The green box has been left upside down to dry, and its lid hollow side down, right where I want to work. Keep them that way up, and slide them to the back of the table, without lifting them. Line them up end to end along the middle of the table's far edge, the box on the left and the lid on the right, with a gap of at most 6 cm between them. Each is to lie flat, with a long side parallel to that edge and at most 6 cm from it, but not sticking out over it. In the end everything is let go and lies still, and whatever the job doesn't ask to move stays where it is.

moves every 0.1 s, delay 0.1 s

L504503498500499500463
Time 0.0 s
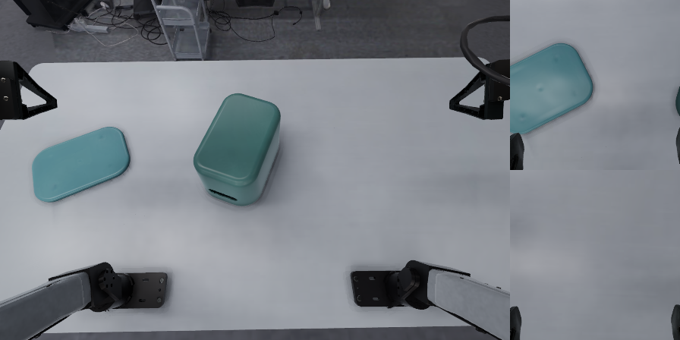C568 R588567310497589546600500505099 L412564307499587549600500501098

L507505496500499500463
L519511491500499500483
L528514488
L542521482502500500500
L549526479502500500500
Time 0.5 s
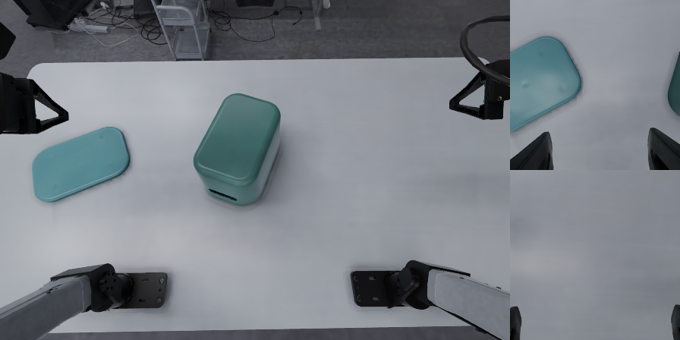C568 R588567310497589546600500505099 L420570304502588547600499498062

L555530477501501500500
L556531478502501499500
L558532478502501499500
L558533478502502499500
L558532479503503499500
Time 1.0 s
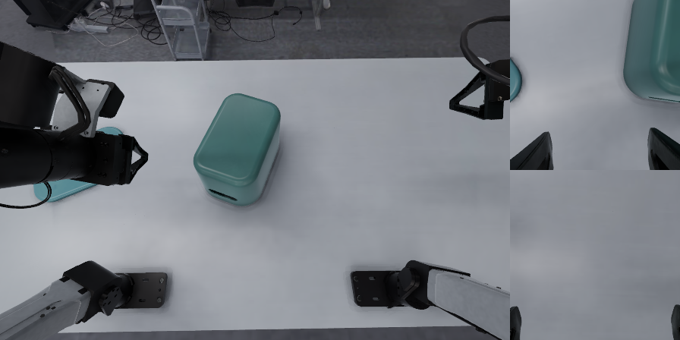C568 R588567310497589546600500505099 L448584294510588546598499481062

L557531479503504499500
L549528482502503500500
L542526485501503501500
L528518491502502501500
L519512494502502501500
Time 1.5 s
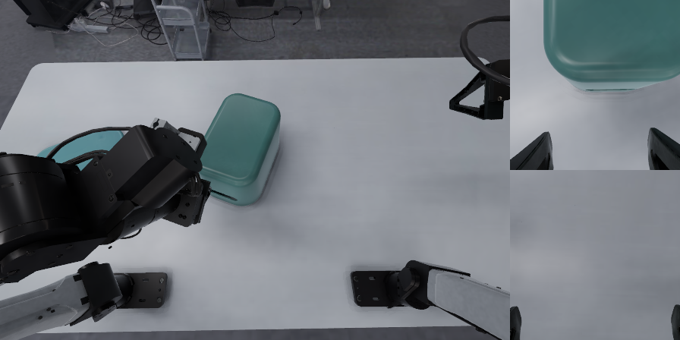C568 R588567310497589546600500505099 L472596285517588545594498467062

L508505498
L503502501
L501501502
L501501502
L501501502
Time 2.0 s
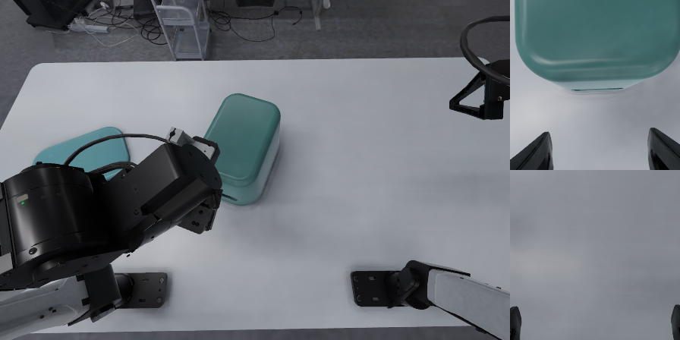C568 R588567310497589546600500505099 L475598284518587545594499465062

L501501502
L500502502
hold
hold
hold
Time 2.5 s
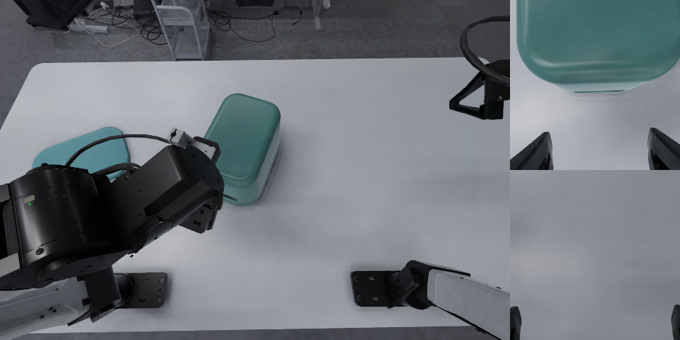C568 R588567310497589546600500505099 L475598284517587546594500466062

hold
L500503498
L500506496501500498500
L500525495500500500500
L499539495499500501500
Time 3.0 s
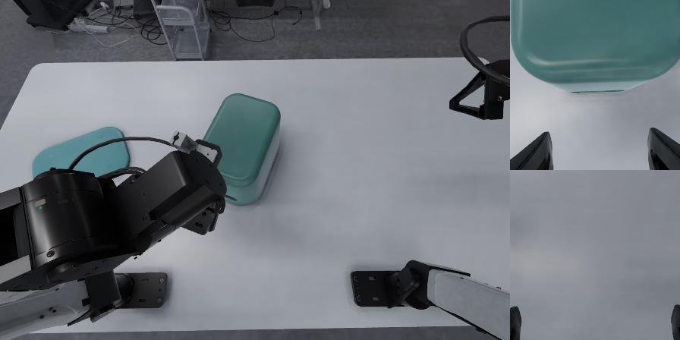C568 R588567310497589546600500505099 L476602284518586547594499465062

L497550498498501502500
L497553502497503502500
L504535511498503500500
L511515519499504499500
L514501521499505498500
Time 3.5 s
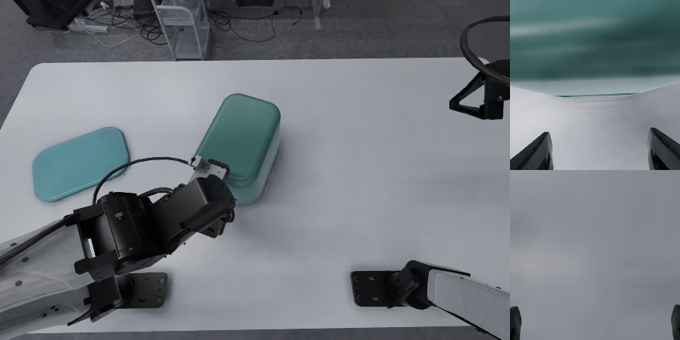C568 R588567310497589546600500505099 L477619286518586547594499465062

L512498519498507500500
L514493527499510499500
L518489536500514497500
L518489547501515497500
L519489552501517497500
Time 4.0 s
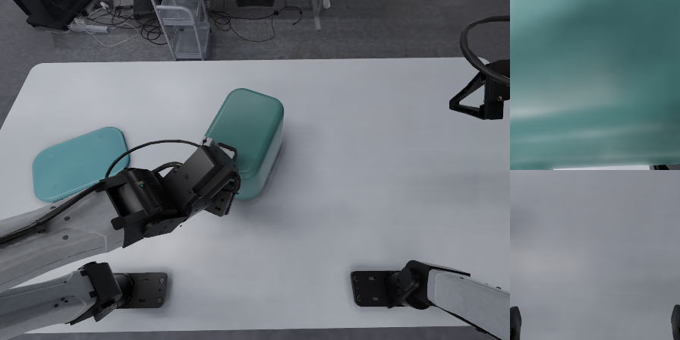C568 R588567310497589546600500505099 L480622297519587545592500461062

L519489553501515497500
L519489552501514497500
L515489539500510497500
L511491528500507497500
L504487507500503497536
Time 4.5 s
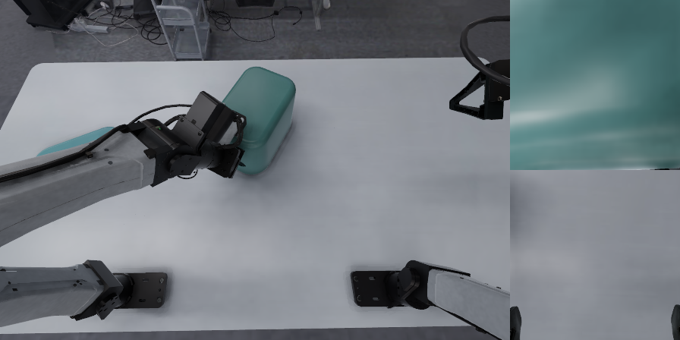C568 R588567310497589546600500505099 L483622316522588543588501452062

L499484492500499496536
L500471483498491491517
L502458479497484486500
L514459479490474481500
L524464483485466478500
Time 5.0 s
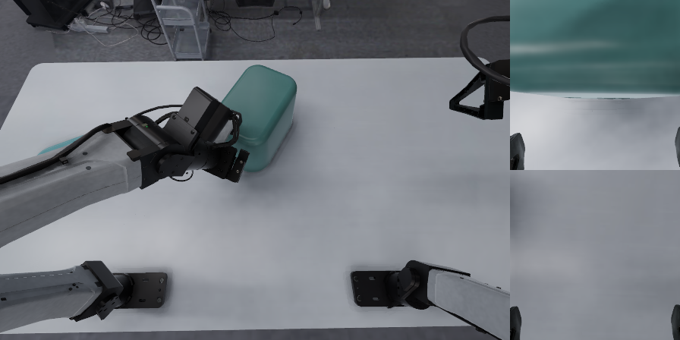C568 R588567310497589546600500505099 L482616311523589541591495460097

L537464495483459476500
L545466502482455475500
L551471509480454475500
L553474511478454475500
L554476514478454476500
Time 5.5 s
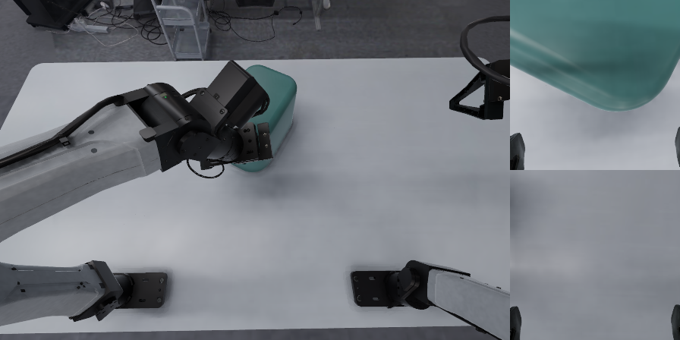C568 R588567310497589546600500505099 L496605310524590535595470511097

L554478515478454476500
L553481517478456478500
L551484518478458479500
L544488519481465483500
L537492517483471485500
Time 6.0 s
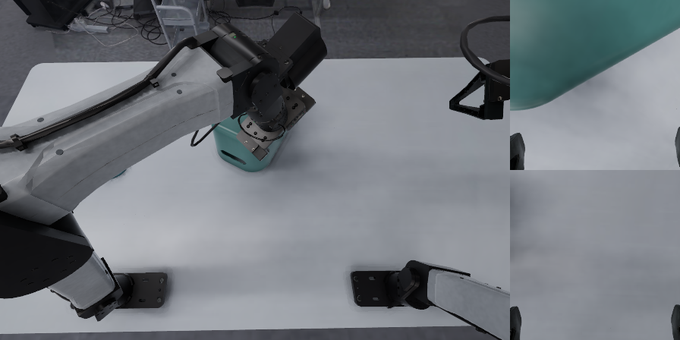C568 R588567310497589546600500505099 L515600319528592528565460565097

L526494513488481489500
L517495510492489492500
L509495505495495495500
L506494502497498496500
L503495500497499496500
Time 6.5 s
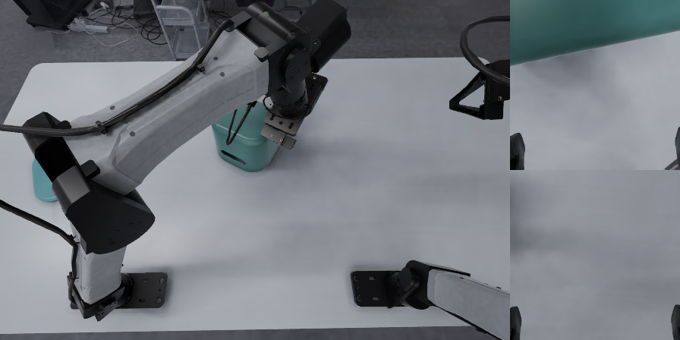C568 R588567310497589546600500505099 L523600324529592526546463580097

L502496500497500497500
L502496499497500497500
L502496499498501497500
L502497499498501498500
L501498500
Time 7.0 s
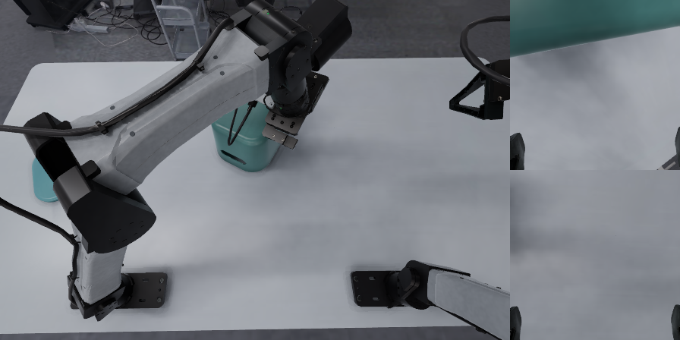C568 R588567310497589546600500505099 L524599324531592524545463581097

L500498502
L499500502
L498502502
L499501501
hold
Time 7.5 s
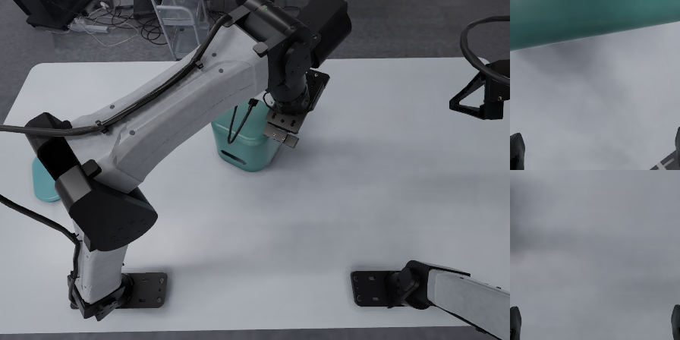C568 R588567310497589546600500505099 L524598324532592523545463581097

hold
hold
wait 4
L501503498497502499500
L502506496493504497500
L501513498490502499500
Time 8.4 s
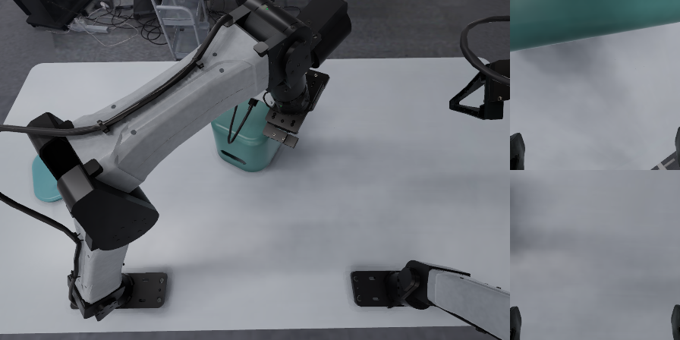C568 R588567310497589546600500505099 L524599324532592522545465582097

L499519499489500501500
L495529504493500507500
L491534508497501512500
L487519508500502507500
L484501508502503500500
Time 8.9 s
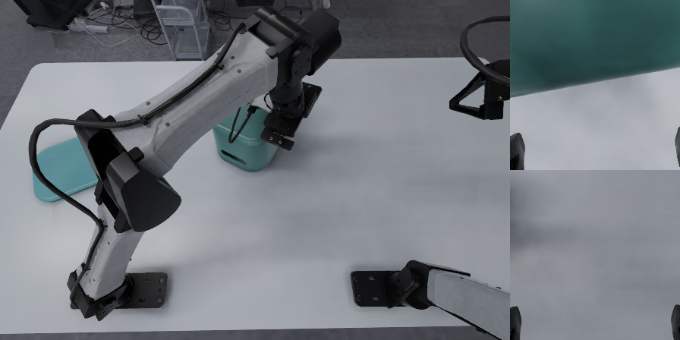C568 R588567310497589546600500505099 L522609324526596510548479585097

L479492509503504499500
L476485507504506499500
L473483508508512501500
L467487507509516504500
L455492509510523506500
